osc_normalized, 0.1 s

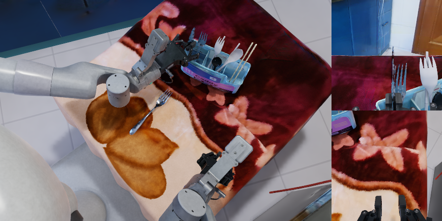R 408 -166 171, 66 14 -74, 21 -98 0, 22. L 563 142 132, 99 4 -16, 5 -99 9, 4. Camera 218 -186 1020, 18 23 -96, 79 -61 0

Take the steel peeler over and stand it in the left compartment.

[0.000, 0.000, 0.000, 0.000, 0.000, 0.000, 0.38, -0.003, -0.002, 0.000, 0.000, 0.000, 0.000, 1.00]
